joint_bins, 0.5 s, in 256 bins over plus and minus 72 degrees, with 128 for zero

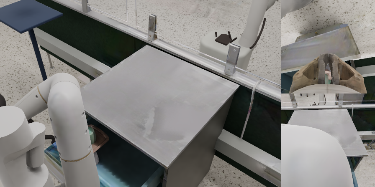R joints 62 14 82 114 -22 93 -9, 122 266 -124, 42 -14 -90, 32 95 0, 0. Camera -105 -574 914, 56 49 -67, 66 -75 0

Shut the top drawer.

129 133 127 134 124 123 132 0
